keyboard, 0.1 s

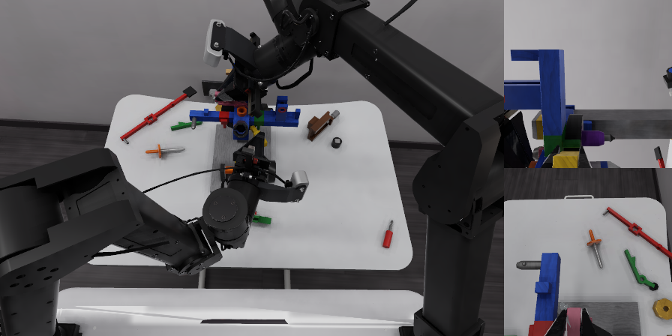R -40 448 396, -73 68 0, 2 1 100, 8. L 29 496 331, 28 0 96, -1 100 0, 13. Camera 700, 3 88 48, 100 -3 0

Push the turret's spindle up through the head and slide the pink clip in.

R> x8 L> x13
